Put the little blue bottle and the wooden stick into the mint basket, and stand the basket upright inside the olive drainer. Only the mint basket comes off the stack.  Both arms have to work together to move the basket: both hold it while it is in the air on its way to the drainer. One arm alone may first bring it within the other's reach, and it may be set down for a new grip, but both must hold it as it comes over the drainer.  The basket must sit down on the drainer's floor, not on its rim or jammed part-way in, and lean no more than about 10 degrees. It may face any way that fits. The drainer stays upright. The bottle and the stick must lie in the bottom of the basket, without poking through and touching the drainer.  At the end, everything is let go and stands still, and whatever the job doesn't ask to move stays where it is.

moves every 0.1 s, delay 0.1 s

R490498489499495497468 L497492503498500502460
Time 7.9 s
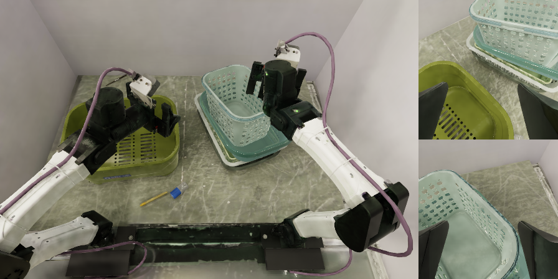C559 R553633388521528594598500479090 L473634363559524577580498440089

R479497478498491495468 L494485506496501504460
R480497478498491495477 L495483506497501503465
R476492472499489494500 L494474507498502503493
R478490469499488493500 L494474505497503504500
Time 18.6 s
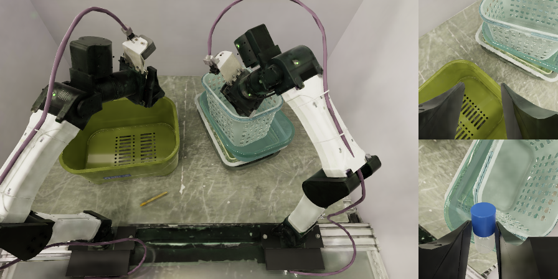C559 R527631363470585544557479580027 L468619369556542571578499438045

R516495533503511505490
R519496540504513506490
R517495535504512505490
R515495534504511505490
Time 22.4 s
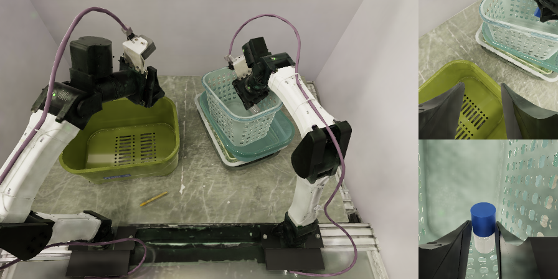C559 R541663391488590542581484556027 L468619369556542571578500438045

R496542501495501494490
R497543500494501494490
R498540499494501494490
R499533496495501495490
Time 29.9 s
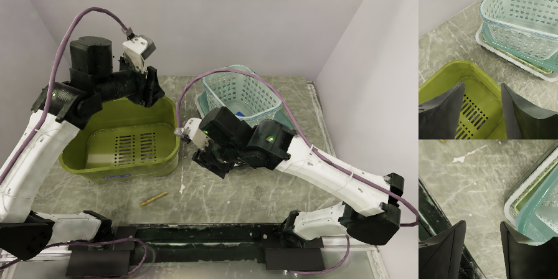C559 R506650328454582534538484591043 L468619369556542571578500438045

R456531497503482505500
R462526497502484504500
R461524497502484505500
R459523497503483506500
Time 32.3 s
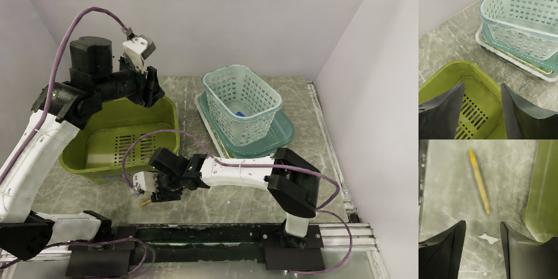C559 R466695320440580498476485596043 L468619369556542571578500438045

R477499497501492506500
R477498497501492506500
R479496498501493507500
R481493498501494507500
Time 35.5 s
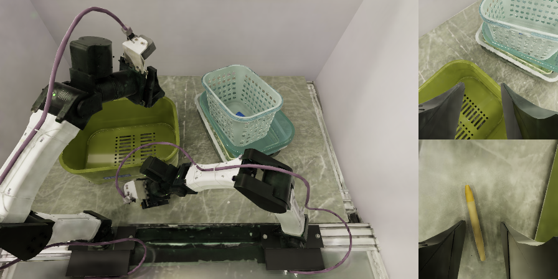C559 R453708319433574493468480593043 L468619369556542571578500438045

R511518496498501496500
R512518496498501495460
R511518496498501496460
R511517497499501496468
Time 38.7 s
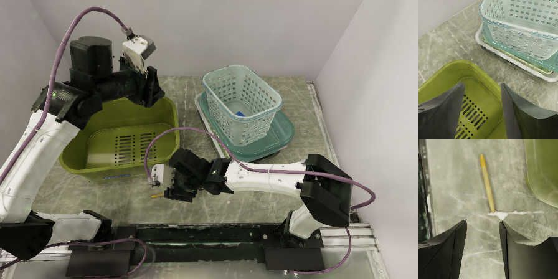C559 R478691320435576507499490600041 L468619369556542571578500438045

R465499513500502527500
R469499511501501522500
R473496510501500518500
R477498509501500515500
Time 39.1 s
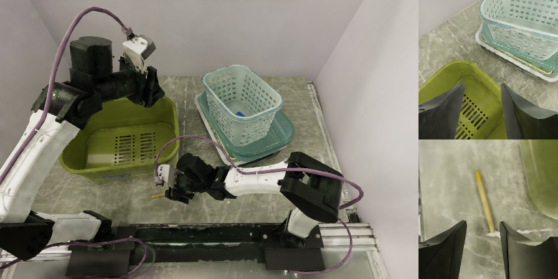C559 R472699322422562508504493600041 L468619369556542571578500438045

R484499507500500512500
R488500506500500509500
R489499505501500508500
R490499506501500507500
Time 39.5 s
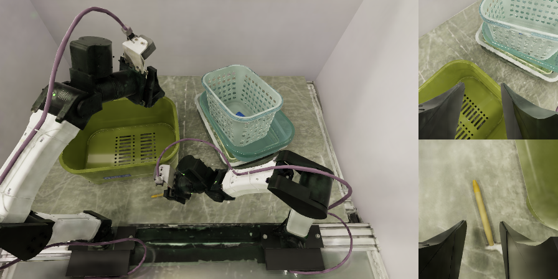C559 R469701323418556508505493600041 L468619369556542571578500438045

R492502505500500505500
R493501504500500504500
R494501504500500504500
R494501504500500505500
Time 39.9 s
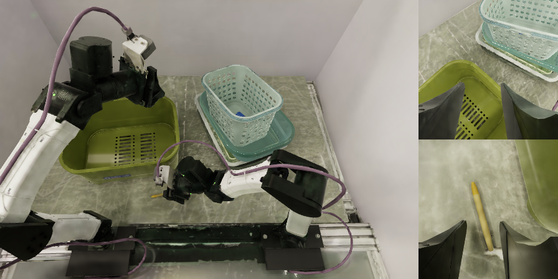C559 R468703323417555508505493600041 L468619369556542571578500438045

R494500504500500504500
R495499503500500504500
R495496504500500504460
R495494504500500504460
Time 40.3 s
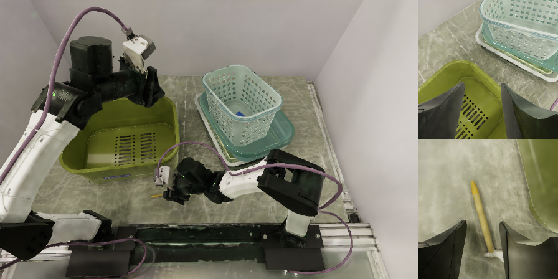C559 R468705323417555508505493600035 L468619369556542571578500438045

R495495504500500504471
R495495503500500504500
R496496503500500503500
R497498502
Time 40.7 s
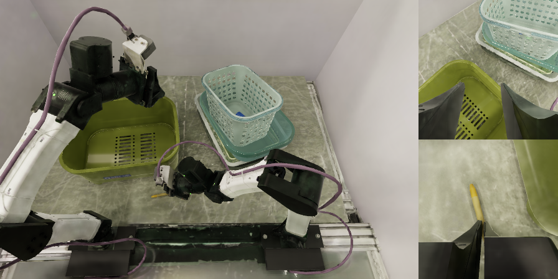C559 R467704324416553509506493600000 L468619369556542571578500438045

R498499501
hold
hold
hold
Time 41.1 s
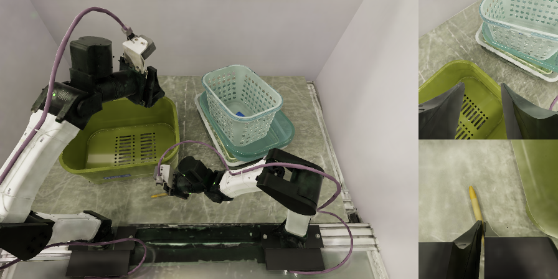C559 R467704324415552508506493600000 L468619369556542571578500438045

hold
R499499500500500500540
R499499500500500500540
R499499500500500500535
R499499500500500500505
hold
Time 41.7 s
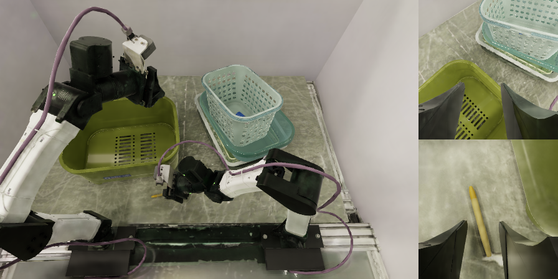C559 R467704324415552508506493600040 L468619369556542571578500438045

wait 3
R503503500500500498500
R506507499498500496500
R508511498498500494500
R509513498498500493500
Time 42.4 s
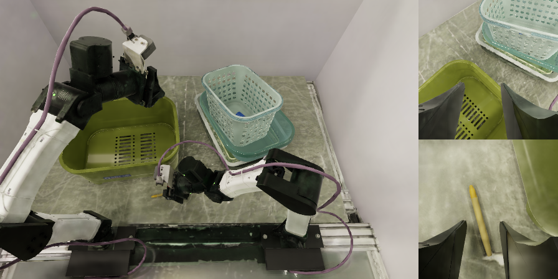C559 R467704324416553508505494600041 L468619369556542571578500438045

R508513498498500494500
R507513499498500495500
R506512500499500496500
R505511500499499496500
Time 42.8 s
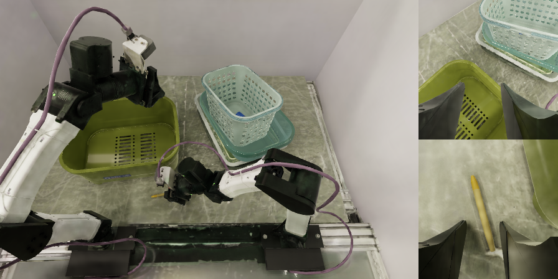C559 R469707323418557507505496600041 L468619369556542571578500438045

R504510500499499497500
R504511500
R504511500
R504511500500500497500
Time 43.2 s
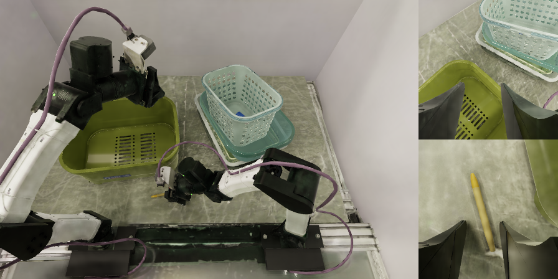C559 R469708323418557506505497600041 L468619369556542571578500438045

R505511500500500496460
R505511500500500496460
R506511501500501496471
R506510501500501496491
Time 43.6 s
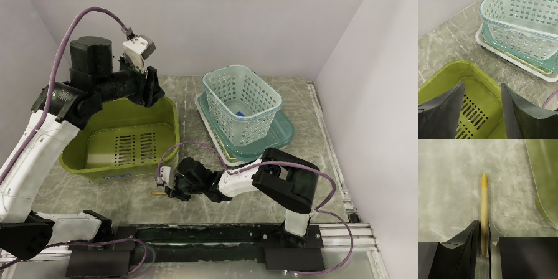C559 R469708323418557505504497600009 L468619369556542571578500438045

R506510501500501496491
R506510500500501496491
R506510500500501496491
R507510499500500496491
R507510500500500496491
R507509499500500496491
R507509499500500496491
R507509499499501496491
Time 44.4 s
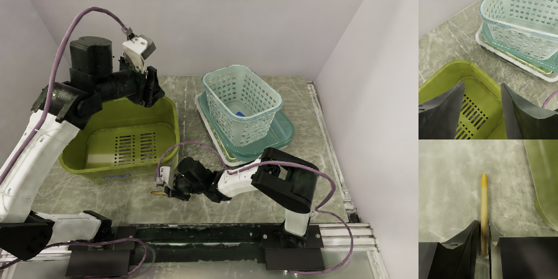C559 R468708323418556505504496600009 L468619369556542571578500438045

R507509499499501496491
R507509499499501496491
R507509499499501496491
R507509499499501496491
R507509499499501496491
R507509499499501496491
R507509499499501496491
R507503498499501496491
R507497498499501496491
R509487498499501496491
R510476498499501496491
R514460498499501497491
R515446497
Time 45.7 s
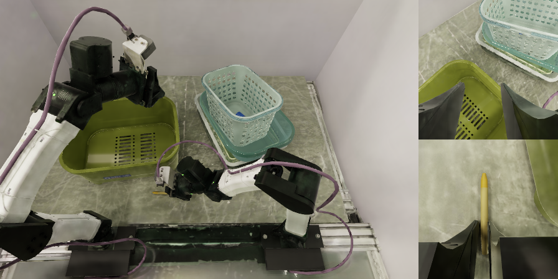C559 R471708323421561506505497600009 L468619369556542571578500438045

R515429499
R513414500502500507491
R505427501503500509491
R509426499502499508491
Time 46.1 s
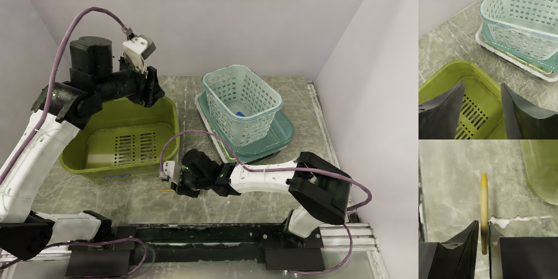C559 R478695322424565506506498600009 L468619369556542571578500438045

R515427496501499506491
R522417496500499506491
R514425496501499508491
R515422494501498509491
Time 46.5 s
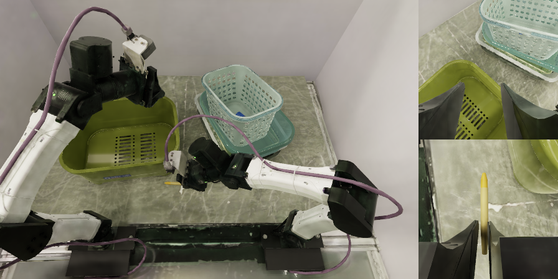C559 R484679323425566509509497600009 L468619369556542571578500438045

R518427491500497507491
R525421490499498505491
R518430491501498508491
R520426489501497509491
